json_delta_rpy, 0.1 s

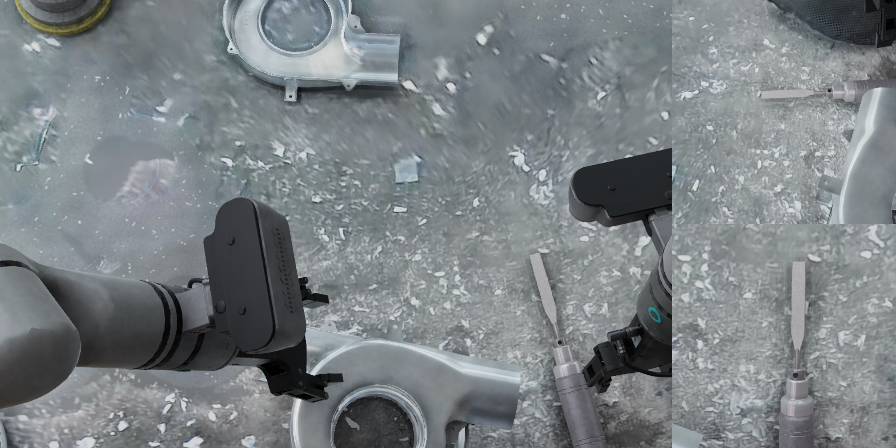R 190 -229 121, -19 -2 -98, 3 -100 2, 56. L 268 39 170, -1 -55 -84, -100 4 -1, 63. Camera 124 55 948, 29 -6 -95, -22 -98 0

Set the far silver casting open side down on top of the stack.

{"done": true}
